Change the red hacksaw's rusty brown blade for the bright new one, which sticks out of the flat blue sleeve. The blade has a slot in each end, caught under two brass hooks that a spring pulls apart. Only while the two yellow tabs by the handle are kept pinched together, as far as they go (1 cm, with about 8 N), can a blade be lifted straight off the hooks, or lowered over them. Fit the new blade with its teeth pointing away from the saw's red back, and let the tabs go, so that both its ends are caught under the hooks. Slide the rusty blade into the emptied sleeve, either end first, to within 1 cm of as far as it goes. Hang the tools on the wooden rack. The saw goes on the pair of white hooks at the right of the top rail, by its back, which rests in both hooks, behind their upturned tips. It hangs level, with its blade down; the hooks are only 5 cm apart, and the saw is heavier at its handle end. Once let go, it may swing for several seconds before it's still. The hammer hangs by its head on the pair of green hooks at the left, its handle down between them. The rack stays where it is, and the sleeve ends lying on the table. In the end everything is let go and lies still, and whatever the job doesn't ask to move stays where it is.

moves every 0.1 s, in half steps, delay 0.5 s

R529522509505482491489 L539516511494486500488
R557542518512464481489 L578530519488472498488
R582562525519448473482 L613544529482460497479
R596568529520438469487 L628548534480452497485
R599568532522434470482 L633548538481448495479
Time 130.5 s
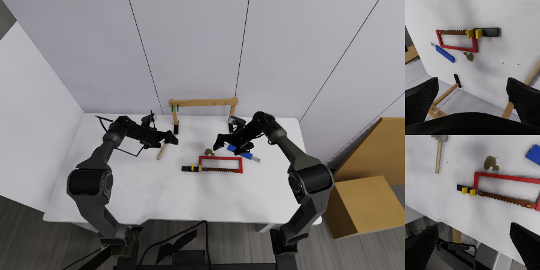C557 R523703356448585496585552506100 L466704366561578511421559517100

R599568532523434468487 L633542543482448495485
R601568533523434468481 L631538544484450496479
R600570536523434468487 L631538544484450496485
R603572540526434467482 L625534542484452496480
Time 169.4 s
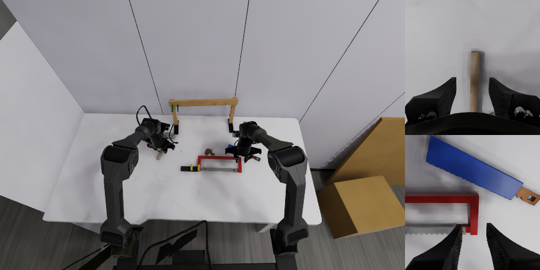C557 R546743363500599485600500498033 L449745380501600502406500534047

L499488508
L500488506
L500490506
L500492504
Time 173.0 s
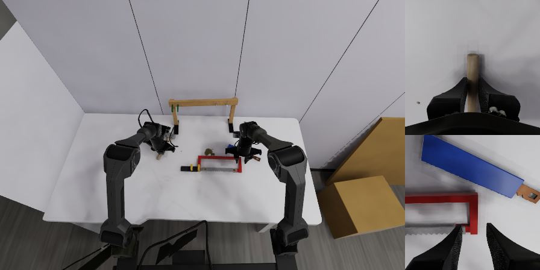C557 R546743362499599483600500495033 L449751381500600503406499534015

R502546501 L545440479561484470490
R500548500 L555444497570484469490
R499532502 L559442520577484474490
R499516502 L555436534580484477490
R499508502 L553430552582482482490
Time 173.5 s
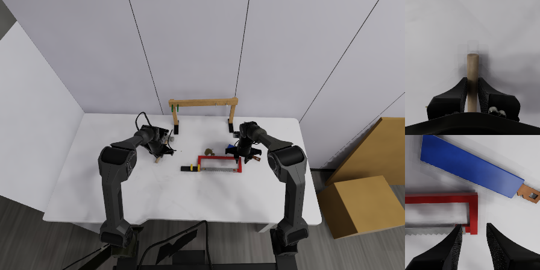C557 R547744362499598482600500495033 L448748374503600507405501532015

R499506502 L551424563583480485490
R500504500 L544418579585476492490
R500504500 L539418588585474496490
L533420592582472499490
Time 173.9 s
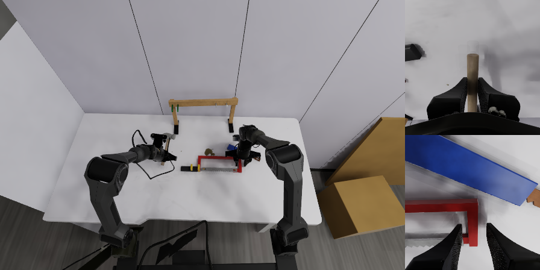C557 R547750362499598482600500495033 L457740372516587546403505525015

L534416601584472498490
L528422594572476498490
L520434581559478497490
L507456560536486497490
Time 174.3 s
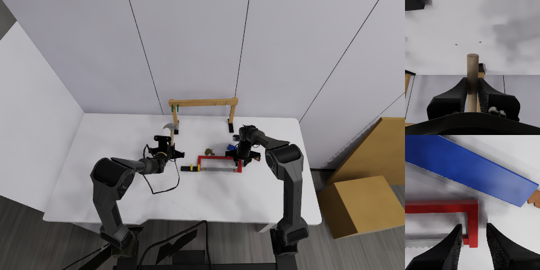C557 R547750362499598482600500495033 L465732381515561578401503516015

L499472547520492497490
L497482529511496500490
L498484516506498500490
L501484509506500500490
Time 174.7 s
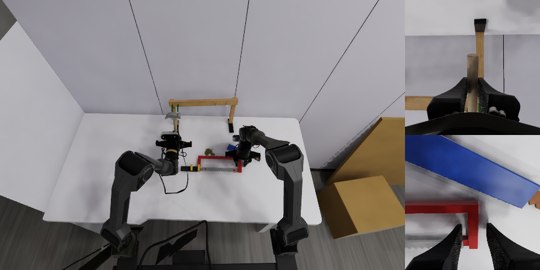C557 R547751362499598482600500496033 L470722398501522598400499501015

L502484507506500500490
L503484508507500498490
L503484508507500498490
L502486505
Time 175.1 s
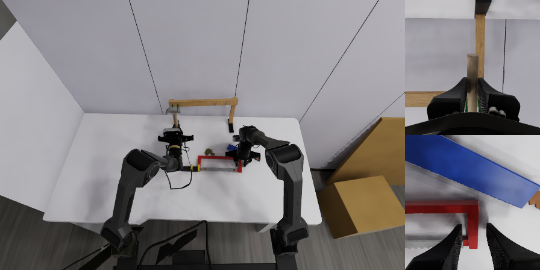C557 R547751362499598482600500496033 L469720403497516599400500497015

L503490503
L501494503
L502496501
hold
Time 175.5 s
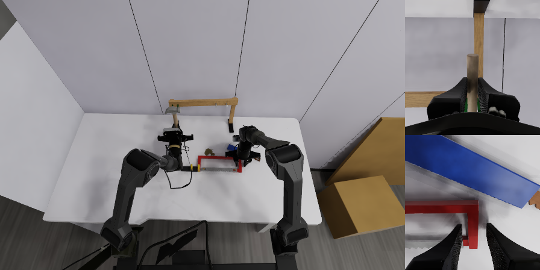C557 R547751362499598482600500496033 L469720403497514599400500497015

hold
hold
hold
L498502506
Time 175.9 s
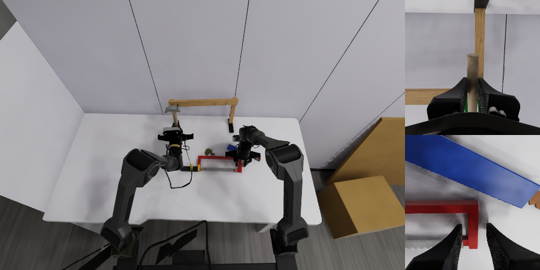C557 R547751362499598482600500496033 L470719404497513599400500497015

L496506509498500499490
L498508512
L496512511
L497514507
L501512503
L502510507
L503510514
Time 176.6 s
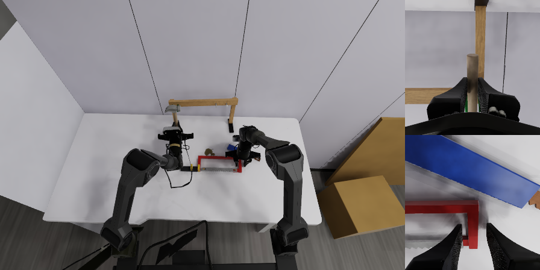C557 R547751362499598482600500496033 L469718405497512599400500497015

L503510525
L502512533494502500490
L500512532493502502490
L499512530495502502490
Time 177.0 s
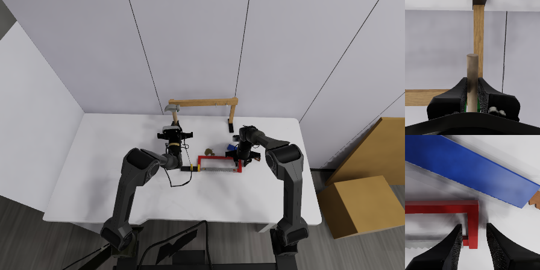C557 R547751362499598482600500496033 L469718406497511599400500497015

L502514518
L503514508
L504522501
L502530501
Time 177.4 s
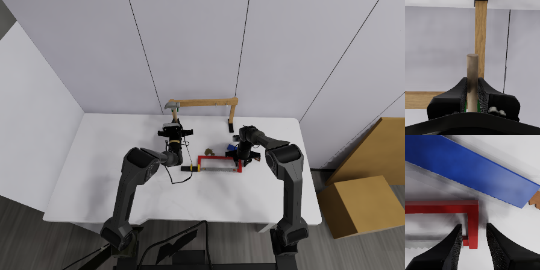C557 R547751362499598482600500496033 L469718410497511599400501497015

L502532501
L502530501
L500518500
L500508500
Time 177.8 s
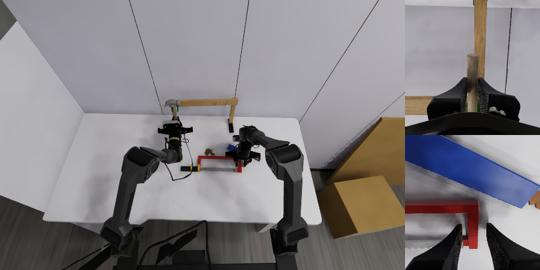C557 R547751362499598482600500496033 L469719413497512599400500497015

hold
hold
hold
R500500500500500500466 L500502500499498497532
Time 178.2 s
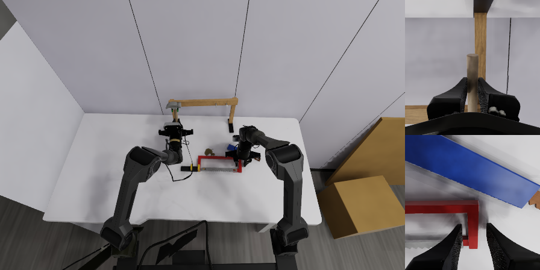C557 R547751362499598482600500496033 L469723413498514599400499498015

R500500500500500500466 L500502500499498497532
R500500500500500500481 L498502499499498497524
R500500500500500500487 L496504499498498499505
R500500500500500500487 L496504499
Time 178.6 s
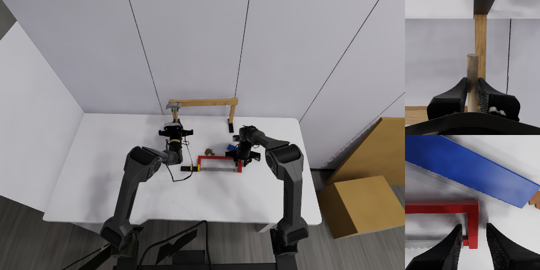C557 R547751362499598482600500496033 L469724413498513599400499498015

R500500500500500500487 L498504499
hold
L504498474
L509494450498502499500
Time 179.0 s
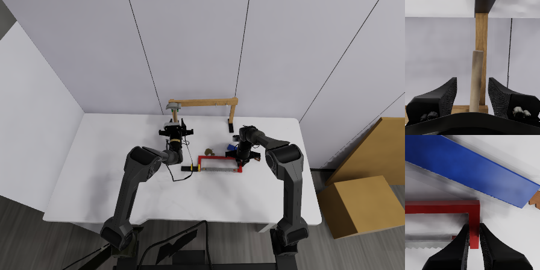C557 R547751362499598482600500496014 L469723413498513599400500498045

R499474502 L484480430496502500500
R500446504504500501490 L459464424494502498500
R505436532531500510490 L422452442492500499500
R512434558557500518490 L400450459488502498500
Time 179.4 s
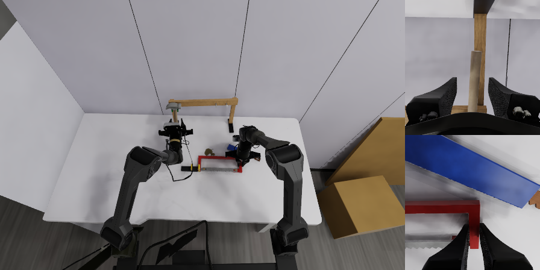C557 R547751362499598482600500496014 L469724413497513599400500497045

R517444579576500521490 L387452471484502498500
R516450596586500522490 L389460472481504499500
R515442606588500517490 L401468473480504501500
R515432611592502512490 L413472475480506501500
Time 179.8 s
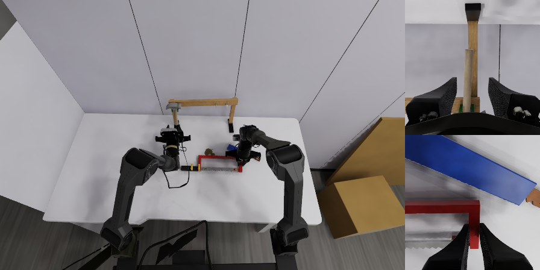C557 R547746362498599485600501496014 L463721401496519598400500496045

R517416616594502506490 L431480478485506501500
R521404617595504503490 L448484480487506501500
R524390616595506498490 L472494483491504501500
R527380613595508494490 L492498488494504500500
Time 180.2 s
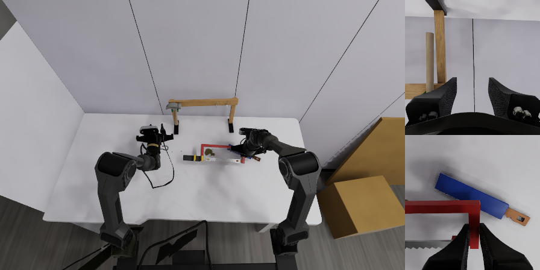C557 R550741372488597521599512499014 L445714398495525597400500495045

R531372604592510490490 L504502491
R532372596590512490490 L505500493
R529388575576512491490 L503500493
R526398561567512492490 L503500493
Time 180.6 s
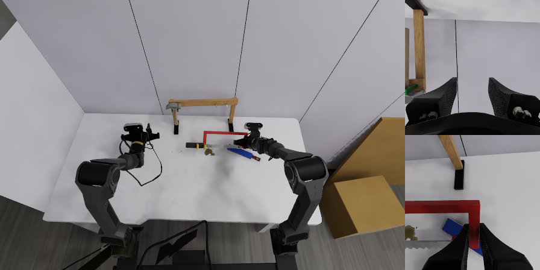C557 R554730391486572568599513507014 L431709395496533594400500495045

R516424541546510496490 L502500494
R510446525530506501490
R505462515516504504490
R502470511511502504490
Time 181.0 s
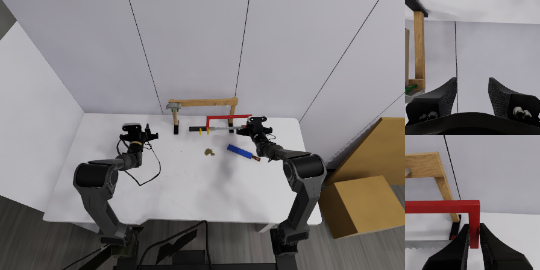C557 R557716405492540591600504507014 L432710395497533594400500496045

R500472511511502504490
R500472511510502506490
R501476509509502505490
R500484504505502504490
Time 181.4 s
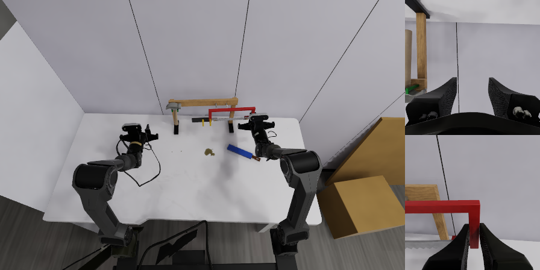C557 R560709410496521598600498504014 L432710394498534594400500497045

R499492502
R500496500
hold
hold
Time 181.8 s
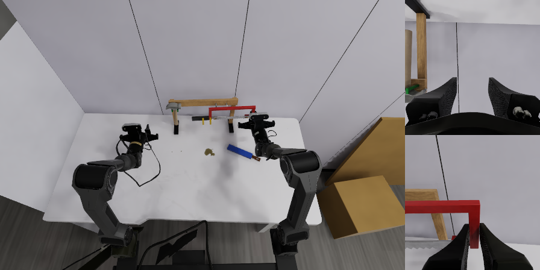C557 R560706411497518598600498503014 L432710394498534594400500497045

hold
hold
hold
R497496520
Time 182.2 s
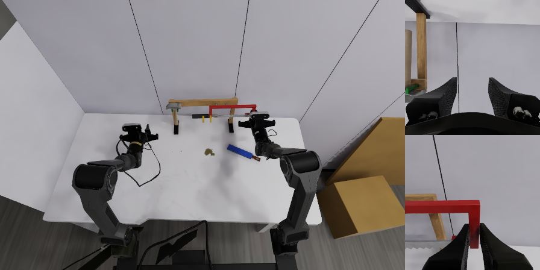C557 R560706412498517598600500502014 L432710394498534594400500497045

R495494541
R494498549
R493510545493498497490
R499520525491498496490
R502522511491498496490
R501524503493498497490
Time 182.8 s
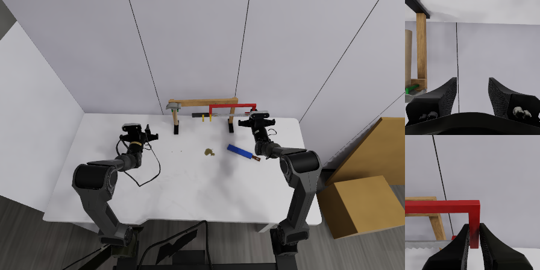C557 R560703415498514599600500502014 L432710394498534594400500497045

R500526500493498497490
R498536499493498497490
R498542499494498498490
R498546499
